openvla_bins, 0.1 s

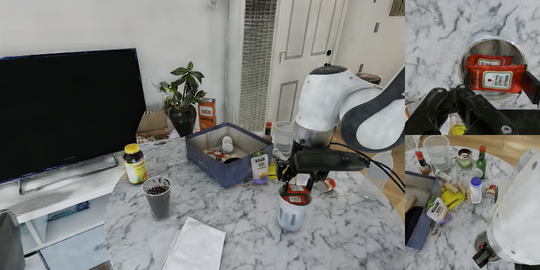R 278 156 646, 3 86 51, -100 0 6, 64. Camera 587, -2 -89 -45

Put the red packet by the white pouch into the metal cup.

129 130 131 128 128 128 72
